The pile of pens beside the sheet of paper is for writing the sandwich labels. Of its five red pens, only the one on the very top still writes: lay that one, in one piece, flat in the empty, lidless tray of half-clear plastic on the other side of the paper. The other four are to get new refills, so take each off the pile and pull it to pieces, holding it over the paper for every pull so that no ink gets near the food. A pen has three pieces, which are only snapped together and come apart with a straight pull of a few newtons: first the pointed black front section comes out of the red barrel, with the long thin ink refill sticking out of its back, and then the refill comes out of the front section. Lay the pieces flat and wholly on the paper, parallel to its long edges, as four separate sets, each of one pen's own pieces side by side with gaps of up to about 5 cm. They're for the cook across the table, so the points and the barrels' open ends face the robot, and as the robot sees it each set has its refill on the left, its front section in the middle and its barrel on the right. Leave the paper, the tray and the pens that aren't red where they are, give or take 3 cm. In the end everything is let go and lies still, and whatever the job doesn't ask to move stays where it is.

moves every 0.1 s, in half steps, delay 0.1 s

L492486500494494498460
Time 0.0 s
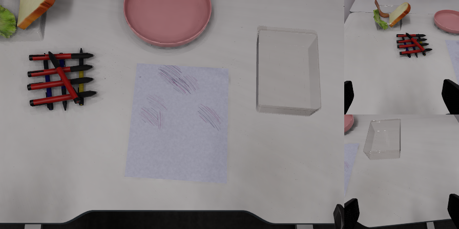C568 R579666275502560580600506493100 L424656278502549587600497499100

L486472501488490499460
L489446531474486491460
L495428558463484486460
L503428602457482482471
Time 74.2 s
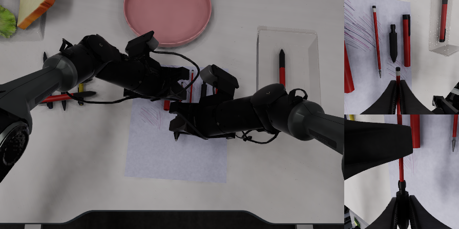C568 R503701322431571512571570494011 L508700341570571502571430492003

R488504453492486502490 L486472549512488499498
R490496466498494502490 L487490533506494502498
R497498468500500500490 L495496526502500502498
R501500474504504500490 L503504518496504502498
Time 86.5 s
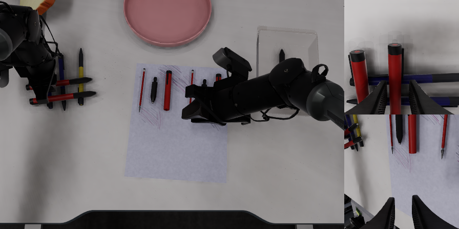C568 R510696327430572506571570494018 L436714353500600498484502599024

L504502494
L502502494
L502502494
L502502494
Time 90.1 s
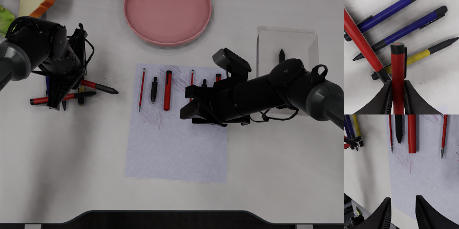C568 R510696327430571505571570494027 L456704349507598518537481591012

L616474499537582476490
L604484495529574477490
L598494494523568477490
L602488491519568473490
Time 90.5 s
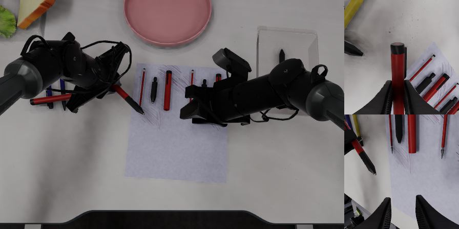C568 R510696327430571505571570494027 L475703347530592524569461561012

L608482489517572469490
L618476489514578463490
L624470486514584459490
L611472485508578462490
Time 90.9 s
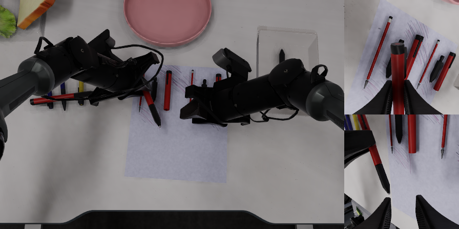C568 R510696327430571505571570494027 L494703345556582511579443521012

L597474484506570466490
L567476487503548474490
L545478488501532482490
L524490497502514490490
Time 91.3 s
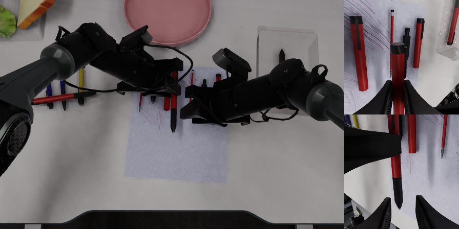C568 R510696327430571505571570494027 L506702342568573492573432496012

L510502504502502496490
L504502506
L504496508
L504494508
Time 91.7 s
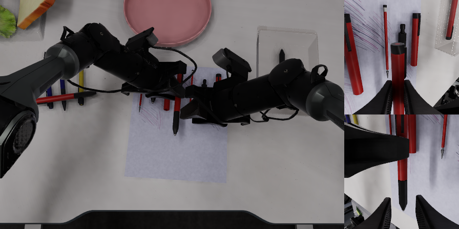C568 R510696327430571505571570494027 L507703342568573491572431495012

L504492506
L504490506
L504490508
L502490506
L502490506
L502490508
L502490508
L504490508
L504490508
L502490508
L502490508
L504490508
L504490508
L504490508
L502490508
L504490508
L502490508
L502490508
L502492506
L502490506
L502490508
L502492506
R498502500 L500496504500500500490
R496502500498502500500 L500500500
R484510505
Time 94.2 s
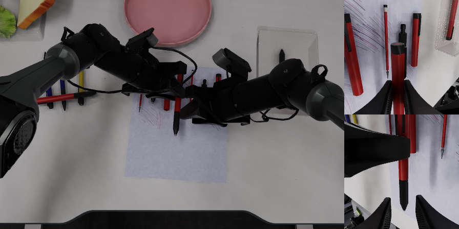C568 R510696327430571505571570493027 L507703341568572491572431495012

R470518509502502502500
R462522512
R461520514 L500496502
R470512511
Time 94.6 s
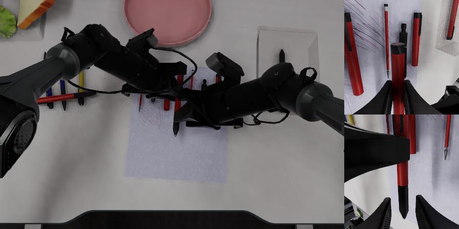C568 R506701327430571505571570492027 L507704341568572491572431495012

R480508507
R488508501502500500500
R494512494500500498500
R496508494
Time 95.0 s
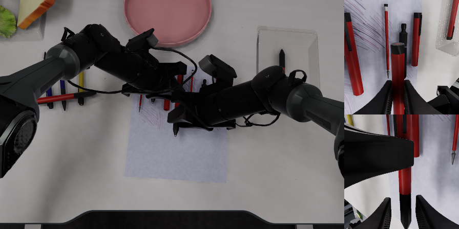C568 R504703327430571505571570492027 L507704341568572491572431495012

R496506496
R496502498
hold
hold
R498500500500500500473
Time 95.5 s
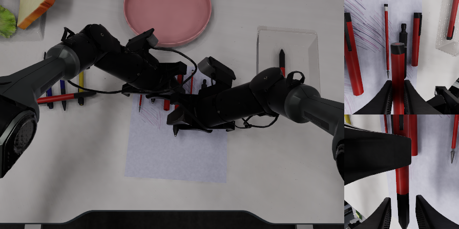C568 R504703327430572505571570492027 L507704341568572491572431495012

R498500500500500500473
R498500500500500500487
R498500500500500500489
R498500500500500500489
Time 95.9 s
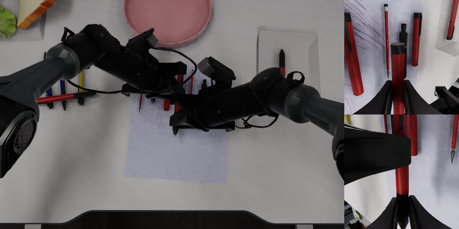C568 R504703327430572505571570492011 L507703341568572491572431495012

R498500500500500500489
R495502476496492500490 L493476526508494498490
R492502454490482500490 L486454553516488495490
R489504442488480501490 L487454561520486495490
R487506433486478503490 L485454569520484495490
R486510421482474501490 L483454577522480495490
R488514416480474501490 L483452577522480495490
R494518422480478499490 L489464565518482495490
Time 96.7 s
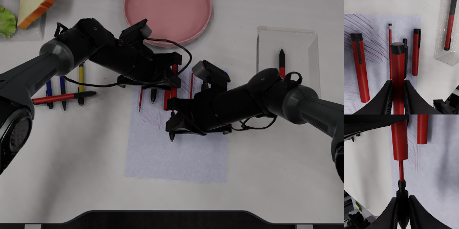C568 R501702321429570497570571497011 L504702349568573501573432496012

R497520426480480499490 L493474556514484495490
R498510446486490499490 L498480536508492498490
R496500466492498500490 L501486518502498498490
R501488488504510500490 L514504495490510500490
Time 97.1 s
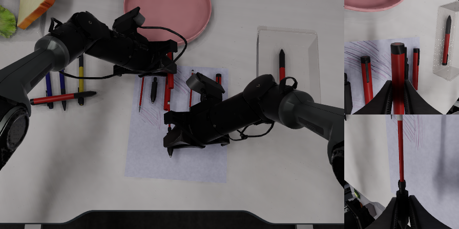C568 R500704315430570490571571496011 L503699355569572508573431495012

R504480502512518501490 L525518483482520503490
R508478504518522499490 L527528479478526505490
R510480506520522499490 L523534479476526507490
R508494504512516497490 L517530483482516505490
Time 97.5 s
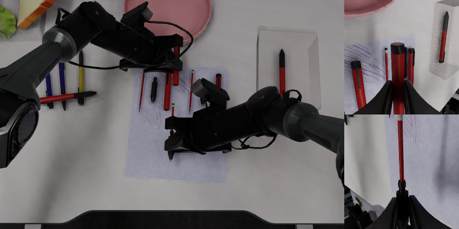C568 R501702313430571499571570493011 L507700356569572498572431494012

R506508500504508498490 L512524491490506500490
R502508500 L506516494
L504512496
L504508496
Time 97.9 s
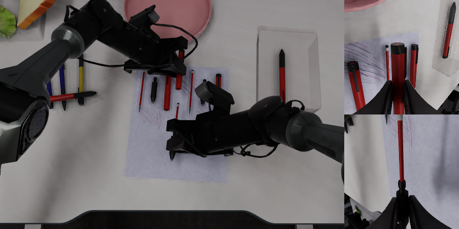C568 R502703314431572505571570491012 L508703355569572492572431495012

L502508496
L502508496
L504506496
L502508496
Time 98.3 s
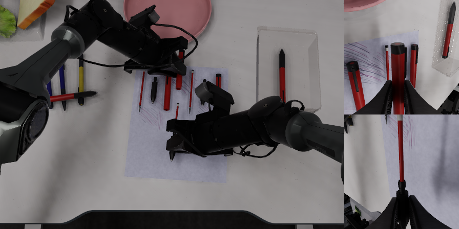C568 R502703314431572505571570492012 L508703355569572492572431495012

L502508496
L502508496
L502508496
L502508496
L502506496
L502504498
hold
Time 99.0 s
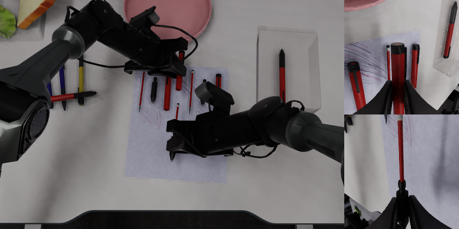C568 R502703313431572505571570492012 L508704354569572491572431495012

hold
hold
L502498498
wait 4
R516486497502496502490
R530472497504494504490
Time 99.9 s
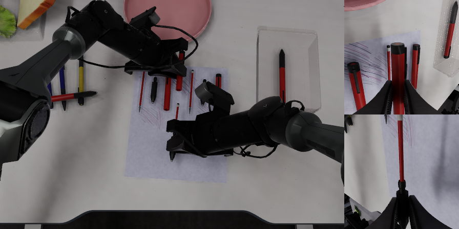C568 R502703313431572505571570492012 L508704354569572491572431495012

R568472491504494504490 L500490490504500508490
R600476487502494504490 L499480484507498516490
R633484480 L514486449510498534490
R651484477500494500490 L527498425510496548490
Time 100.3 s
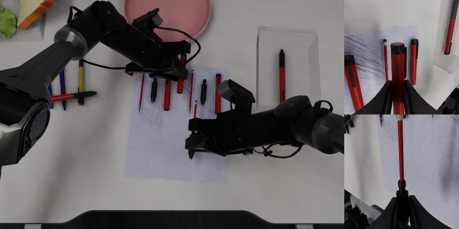C568 R517699313430571506570571493012 L509702350564577490576436493012

R655484473498494498490 L535514388509496564490
R653484471498494498490 L536524364507496574490
R629484476500494500490 L536526372509494574490
R607484483502494500490 L537526390513492569490
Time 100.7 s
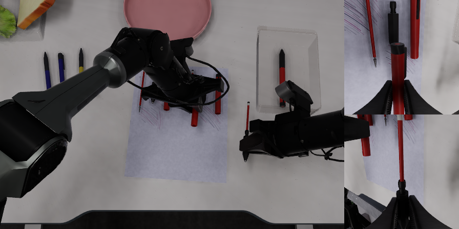C568 R543697311430571507571570492012 L518705328531595493594468490012

R565492485498492500490 L526524423512492553490
R538500488494494502490 L516528449510490542490
R512504493496498502490 L511538471505494520490
R498508496498502502490 L509544488502496506490
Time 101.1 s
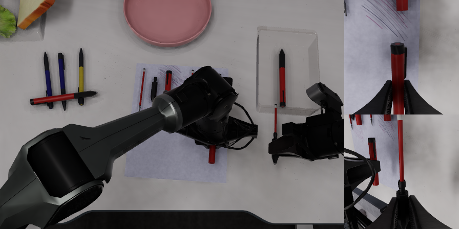C568 R551697310430572506571570493012 L523708315508600496599491490012

R496506498 L504538500
R498506500 L500532506
L498522506
L500516506
